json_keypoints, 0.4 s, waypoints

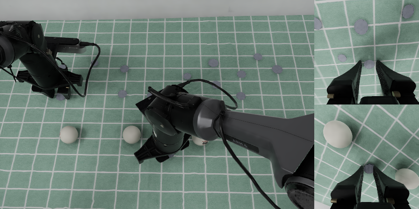R 253 -8 18, 4 2 -100, 52 -85 1, 24. L 405 254 14, 4 0 -100, -9 -100 0, 34. Camera 10 -13 689, 47 4 -88, 0 -100 -4
{"right": {"points": [247.7, -9.8, 137.8, 241.2, 11.4, 17.8, 264.3, -26.4, 18.1]}, "left": {"points": [400.6, 253.6, 133.7, 402.3, 227.0, 13.7, 407.4, 280.4, 13.9]}}

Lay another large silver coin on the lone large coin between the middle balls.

{"right": {"points": [248.6, -12.2, 136.6, 238.7, 14.6, 16.6, 268.5, -34.3, 16.9]}, "left": {"points": [399.8, 254.4, 132.0, 402.2, 235.6, 12.0, 405.7, 273.8, 12.2]}}
